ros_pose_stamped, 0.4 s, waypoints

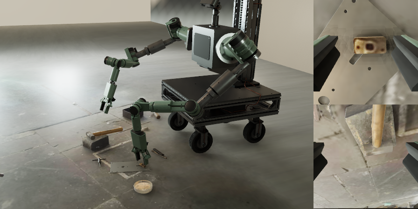R 622 -215 204, 38 16 -91, -16 98 11, 75. L 483 189 34, -13 -7 -99, -42 91 -1, 54. Camera 930 1680 946, -32 -88 -34, -94 34 0
right_pose: {position: {x: 0.6217, y: -0.2149, z: 0.2041}, orientation: {x: -0.068, y: 0.975, z: 0.070, w: 0.199}}
right_gripper: {position: 0.0747}
left_pose: {position: {x: 0.4827, y: 0.1892, z: 0.0335}, orientation: {x: 0.213, y: -0.974, z: 0.019, w: 0.073}}
left_gripper: {position: 0.0545}

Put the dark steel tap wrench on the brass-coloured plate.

right_pose: {position: {x: 0.6217, y: -0.2147, z: 0.2041}, orientation: {x: -0.068, y: 0.975, z: 0.070, w: 0.199}}
right_gripper: {position: 0.0752}
left_pose: {position: {x: 0.5123, y: 0.1694, z: 0.0717}, orientation: {x: 0.198, y: -0.965, z: -0.021, w: -0.171}}
left_gripper: {position: 0.0562}
